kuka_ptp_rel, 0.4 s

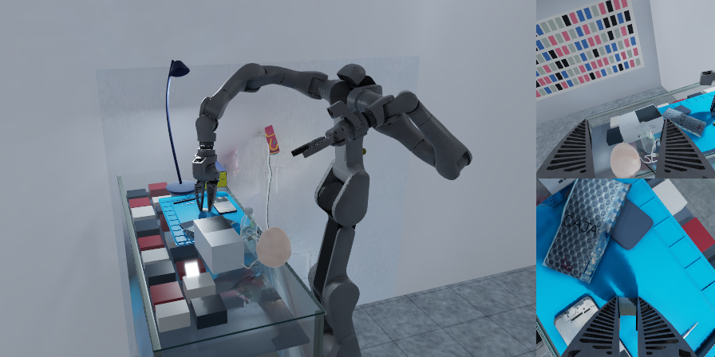R joints 22 -16 -126 -69 96 -55 21, 587 -63 21, 10 15 -98, 82 -57 0, 28. L joints 127 36 -106 -168 -125 72 27, 353 330 337, 93 -1 -37, -12 -96 -26, 119. Camera 956 1689 793, -32 -88 -34, -94 34 0

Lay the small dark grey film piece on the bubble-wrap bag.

R: PTP_REL {A1 0.59, A2 -0.10, A3 0.10, A4 -0.23, A5 0.03, A6 -0.37, A7 0.25}
R: GRIP(24.8)
